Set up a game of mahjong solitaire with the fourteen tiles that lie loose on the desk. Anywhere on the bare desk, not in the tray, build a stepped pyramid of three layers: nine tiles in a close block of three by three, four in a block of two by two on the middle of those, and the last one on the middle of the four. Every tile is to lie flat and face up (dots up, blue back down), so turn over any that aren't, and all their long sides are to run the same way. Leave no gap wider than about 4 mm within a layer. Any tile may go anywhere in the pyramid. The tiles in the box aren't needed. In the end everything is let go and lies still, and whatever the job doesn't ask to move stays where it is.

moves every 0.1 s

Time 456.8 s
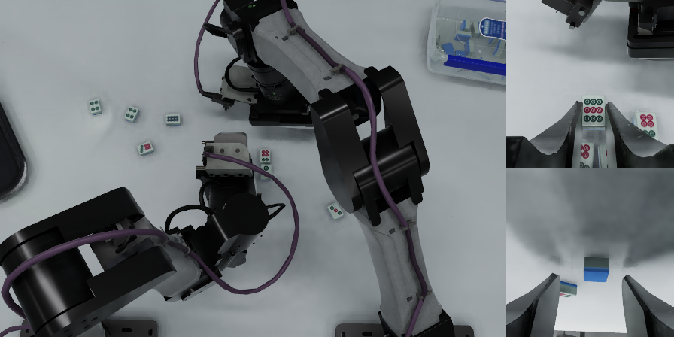C571 R526713344527596494516502599045 L494705330504520598600491498016

R496504505504503502500 L503491502503500496500
R497504505504503502500 L502494501
R497504505504503502500 L500496501
R496504505504503502500 L500497501
R497504504504503502500 L500498500
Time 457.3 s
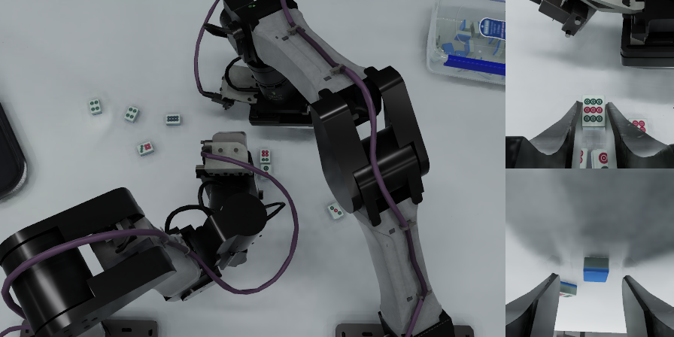C571 R526713344527596494516502599045 L494704330504519598599489498016

R497504504504503501500 L500498500
R497506505503503501500 L498503499499500502500
R496508505503503501500 L496507498498499503500
R496508505503503501500 L493514496497499505500
R496508505503503502500 L491522495496499508500
R496506506504503502465 L490526494495500509500
R496505506504503502465 L491524495495500509500
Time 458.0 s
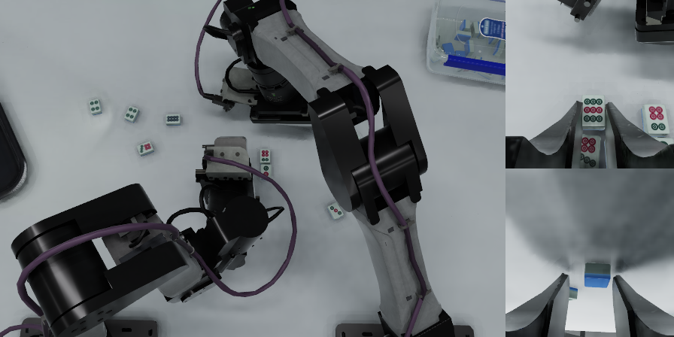C571 R526714344527596493516503599031 L493708329503522598600494498016

R496505506504503502479 L493517497496500506500
R496505506504503502495 L495513498497500505500
R496505506504503502495 L496511498497500504500
R496505506504503502495 L495511498497500505500
R495489504503505505505 L495511498497500505514
